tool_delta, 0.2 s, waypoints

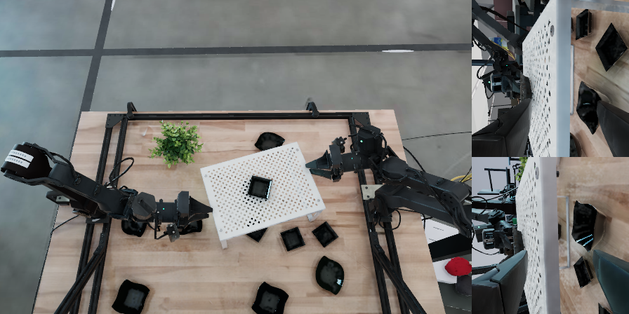R 225 910 389, -96 27 -5, 27 96 6, 51. L -92 901 249, 96 27 5, -26 96 -7, 51. Camera 1054, -1 90 43, 100 1 0

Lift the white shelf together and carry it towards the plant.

R502497494501501499501 L500499494501499499501
